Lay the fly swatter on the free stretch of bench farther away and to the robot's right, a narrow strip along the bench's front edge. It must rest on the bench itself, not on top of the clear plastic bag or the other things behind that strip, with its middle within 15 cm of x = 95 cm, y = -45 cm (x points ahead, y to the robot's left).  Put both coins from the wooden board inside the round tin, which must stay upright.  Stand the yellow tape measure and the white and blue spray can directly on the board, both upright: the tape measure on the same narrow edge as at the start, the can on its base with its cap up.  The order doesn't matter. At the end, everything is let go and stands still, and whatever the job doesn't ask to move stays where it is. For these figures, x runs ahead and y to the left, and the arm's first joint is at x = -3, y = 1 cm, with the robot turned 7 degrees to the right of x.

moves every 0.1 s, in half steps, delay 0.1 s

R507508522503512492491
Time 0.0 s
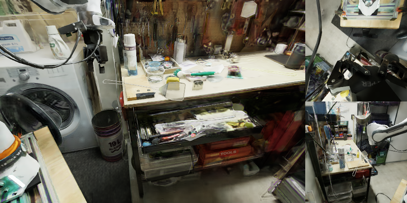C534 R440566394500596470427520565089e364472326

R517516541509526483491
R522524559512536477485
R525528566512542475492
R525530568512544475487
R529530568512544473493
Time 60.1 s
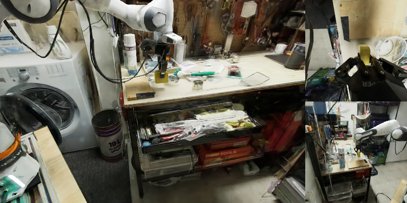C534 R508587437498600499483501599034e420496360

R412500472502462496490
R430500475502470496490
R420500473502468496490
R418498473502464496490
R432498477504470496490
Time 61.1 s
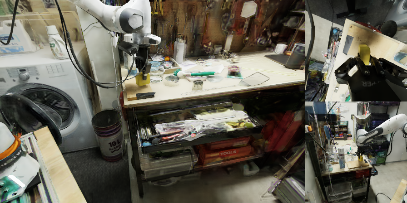C534 R484588434497600499447500585034e406484353

R477510488504490494490
R483512489504492496490
R489514491502496496490
R495512492
R500512496504498496490
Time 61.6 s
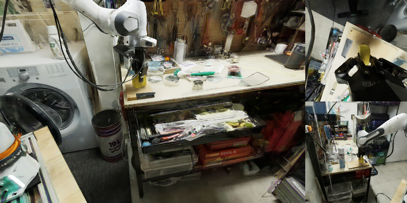C534 R480590432498600498442500581034e403482352

R502514496504498494490
R504512498504500494490
R504508498
R504504498
R506502498
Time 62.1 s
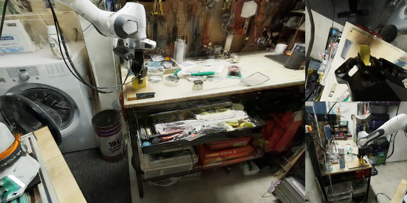C534 R479592432498600499442500581034e403482352

R506500498
R504500498
R502498496
R500496496
R500496496
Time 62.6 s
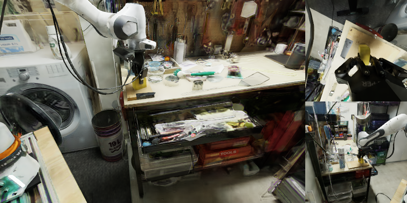C534 R480593432499600500442499581034e403482352

R500498496
hold
hold
hold
hold
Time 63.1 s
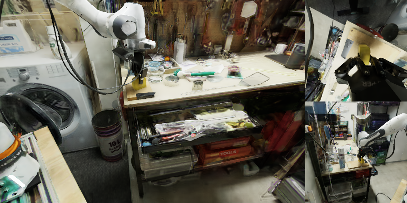C534 R480593431500600500441500581034e402481351

hold
R500500502500500502525
R500500502500500502525
R500500502500500502525
R500500502500500502517
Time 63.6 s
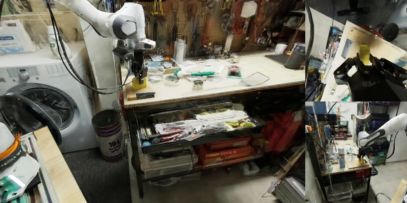C534 R480592431501600500442500581046e402481351

R500504502500500502508
R500504502
R498504502
R498504502
R498504502
R498504502
R498504502
R498504502
R498460504
R498416504500498502500
R497388516504492500500
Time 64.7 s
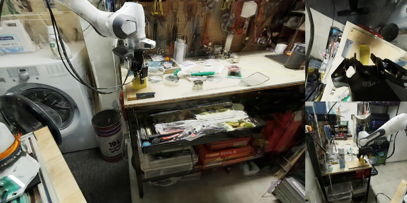C534 R480591432500600500442500581059e401481351

R494374524508484495500
R485384541514472493508
R477398552517464491508
R472418562521456491511
R472428566523454488505
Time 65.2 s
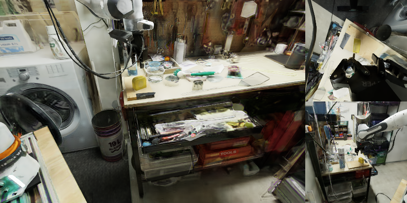C534 R478572439502600507432497574068e396479349

R477436570525452486508
R481438571525452486500
R481436573527452484506
R483434573527452484500
R483434575527452484506
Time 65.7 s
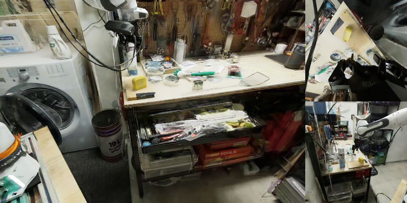C534 R473561453503597522414492550079e392477349

R481434575527454484500
R481434575527454484506
R481432577527454484500
R483432577527452484500
R483434579527452484500
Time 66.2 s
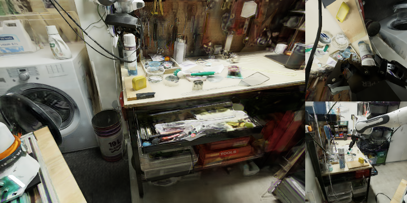C534 R468551466502593537404492525086e391477349

R486436583527452484500
R486438587529452484500
R497458568521466489500
R505476546516480493500
R512490527510490495500
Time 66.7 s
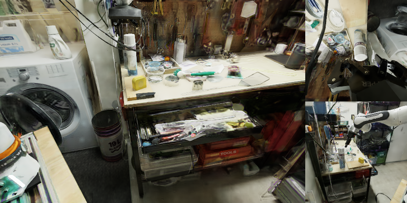C534 R463539479496587550400498495086e392478350

R511494517506496496500
R511494513506498496500
R509494513506498496500
R507496512
R505498508
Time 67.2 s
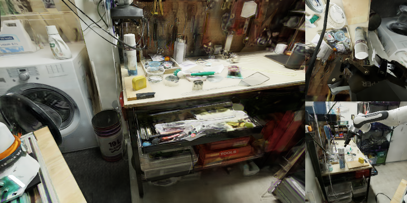C534 R464539481496585552400499493086e394478351

R504500504
hold
hold
hold
hold
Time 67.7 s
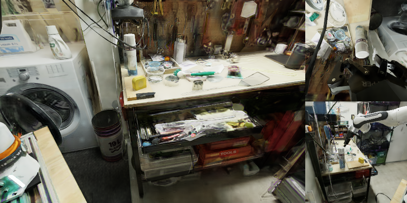C534 R464538482496585553400500492086e394479351

hold
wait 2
R497524516
R496550532
R496558536
R497574544
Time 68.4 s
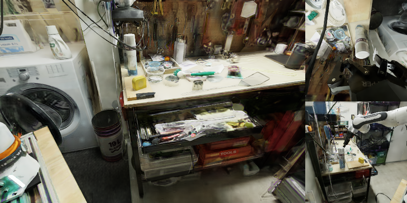C534 R463541484495584554400500492086e395479353

R501580544
R502566534
R504550526
R505534518
R507516510496504498500
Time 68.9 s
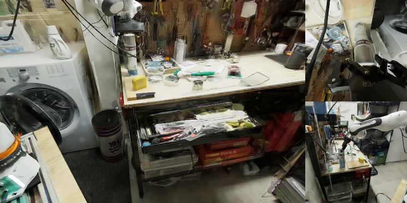C534 R462553491494584554400499490086e401483357

R506506504496504498500
R506500502496504498460
R506498500496504498460
R506500500496504498460
R504502500496504498460
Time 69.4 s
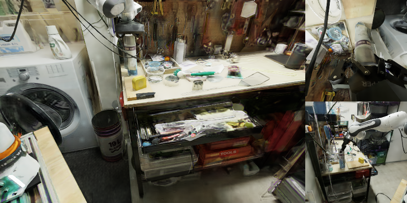C534 R463554492495584554400500491072e402484358

R504502500498504500460
R504502498498502500460
R504502498498502500460
hold
hold
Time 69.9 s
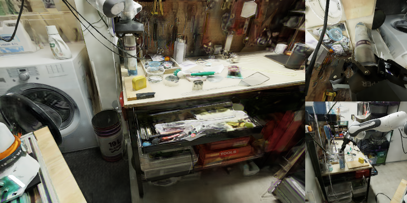C534 R463554492496585553400500493071e402484358

hold
hold
R500482496
R500460498
R500440498
R498420502
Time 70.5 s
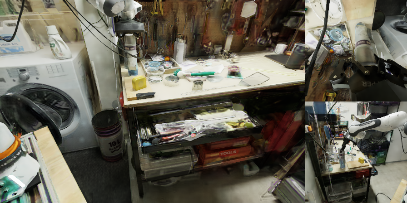C534 R464554492496586552400500492071e402484358

R494426504
R492442505
R490460501
R490470501
R488472499
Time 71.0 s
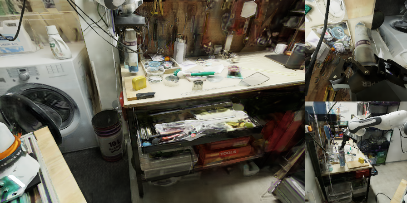C534 R465548492496586551400500492071e402484358

R490472501
R490474499
R490480499
R492488497
R494496498
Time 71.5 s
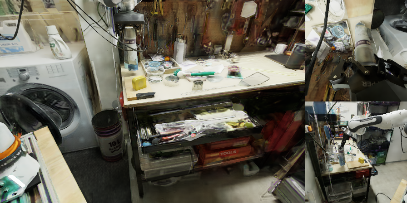C534 R464544492496585552400500493071e401483358

R496502498
R498506498
R498506498
R500506498
R500506498
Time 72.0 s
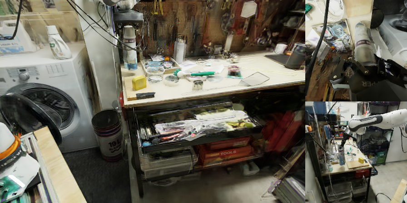C534 R463544492496585552400500493071e400483358

R502504498
hold
hold
hold
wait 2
R510498471
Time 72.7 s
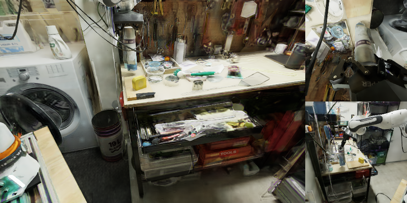C534 R463544492496585552400499493071e400483357

R516498443
R523498418
R523498400
R519498394
R511500395
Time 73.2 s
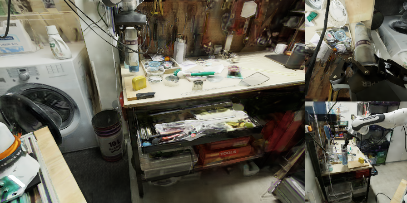C534 R467544484495584553400499493071e398481354

R505502401
R500502414
R497502428
R494502446
R491510462
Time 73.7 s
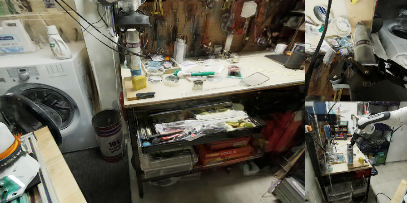C534 R471544468497584553400500494071e390476347

R490516475
R491518483
R493512488
R496512494
R496510498
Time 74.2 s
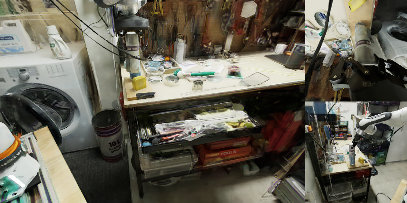C534 R471547463496585552400500493071e388475346

R496512500
R498514502
R498510502
R498506504
R498502504
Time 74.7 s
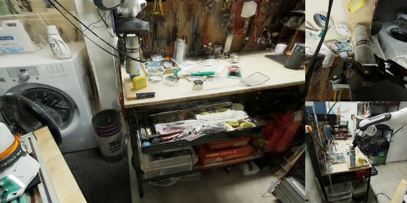C534 R470550462496585552400500493071e388475346

R496502504
R496502504
R496502504
R496502504
R496502504
R496502504
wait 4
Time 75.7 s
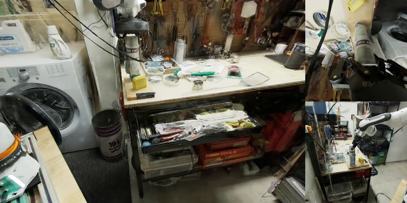C534 R470550463496585553400500493071e388475346

R502502500500500500518
R502502498500500500518
R502502498500500500518
R500502498500500500511
hold
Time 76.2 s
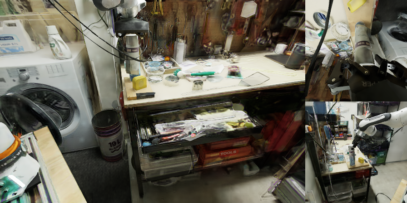C534 R470550463496585553400500493088e388475346

hold
hold
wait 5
R501472482
R504444464
R502418448
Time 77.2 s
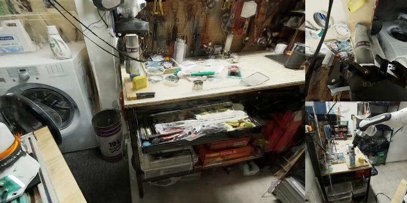C534 R470549462497585553400500493089e387475345

R502400438
R500394436
R500392438
R501424456
R500454476
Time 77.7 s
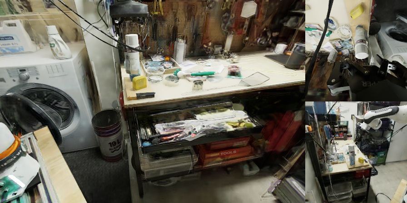C534 R471533452498585553400502494089e379473341

R501482492
R502496500498496506500
R504498500500496506500
R506496502
R508494503
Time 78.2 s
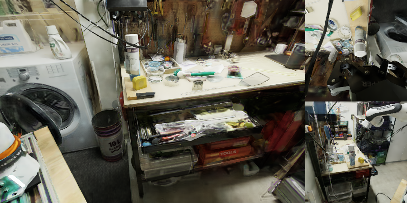C534 R470529449497585553400501493089e377473340

R506496506
R505498508
R501500508
R498500506
R496500502
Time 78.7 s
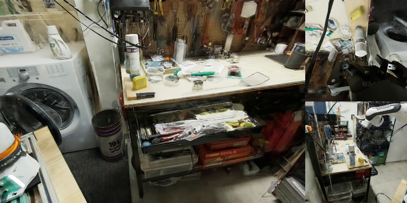C534 R472529449495585553400500492089e379473341

R498498500
hold
hold
hold
hold
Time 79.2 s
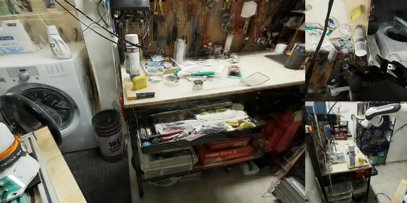C534 R471529450495585553400500492089e380473341

hold
hold
hold
hold
hold
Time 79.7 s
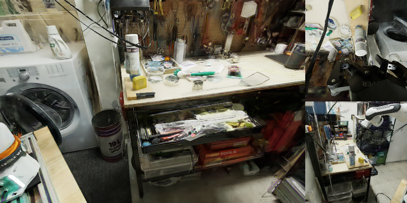C534 R471529450495585553400500492089e380473341

hold
hold
hold
hold
hold
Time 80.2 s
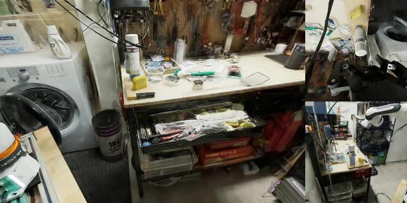C534 R471529450495585553400500492089e380473341

done
